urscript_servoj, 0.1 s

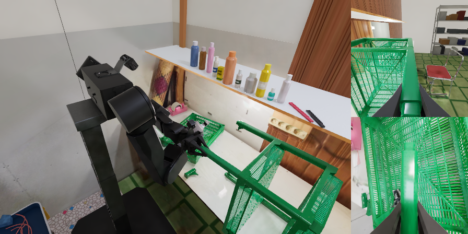R joints -15 2 21 -87 -36 -18 68, 445 -30 144, 34 51 -79, 10 -86 -51, 20. L joints 43 12 -90 93 41 15 -11, 218 -353 385, 10 -100 0, -100 -10 0, 20. Camera -181 -690 900, 49 66 -56, 80 -59 0
servoj([-0.2598, 0.0378, 0.3714, -1.5150, -0.6315, -0.3058, 1.1858]) # right
rq_move(203) # right
servoj([0.7489, 0.2108, -1.5623, 1.6202, 0.7072, 0.2699, -0.2001]) # left
rq_move(203) # left

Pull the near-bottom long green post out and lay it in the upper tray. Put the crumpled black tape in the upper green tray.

servoj([-0.3400, 0.0124, 0.4491, -1.3643, -0.6131, -0.2424, 1.1708]) # right
rq_move(255) # right
servoj([0.7451, 0.1957, -1.5684, 1.6519, 0.6959, 0.2957, -0.2116]) # left
rq_move(255) # left
